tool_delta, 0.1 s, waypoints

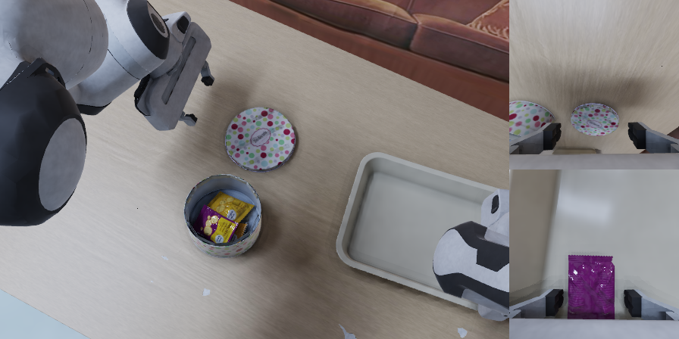R 391 853 219, -2 100 0, 22 0 98, 69. L -103 778 511, 49 85 -16, 31 0 95, 78. Camera 873, 0 90 43, 100 0 0

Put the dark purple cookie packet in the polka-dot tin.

R501501509500498502501 L500500500500500501499
